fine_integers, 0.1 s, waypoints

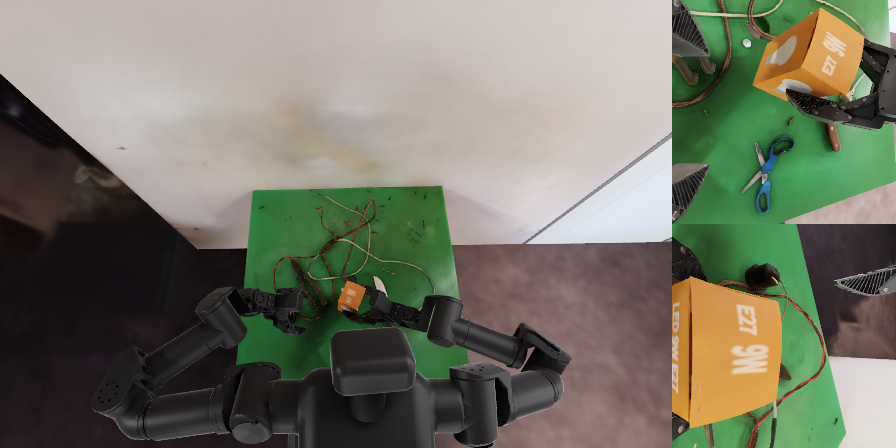R 296 20 143, 31 75 -58, 92 -38 -1, 74. L 235 158 201, -2 -58 -82, -100 5 0, 89. Camera 49 49 1361, 39 2 -92, 1 -100 -1
29563,2013,14319,-20115,-13353,-10230,7417,23535,15756,20120,18222,-19102,5822,8866

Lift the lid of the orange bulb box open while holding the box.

25523,4959,13319,-19015,-14423,-9787,6994,23581,15844,20133,18236,-19101,5813,8840
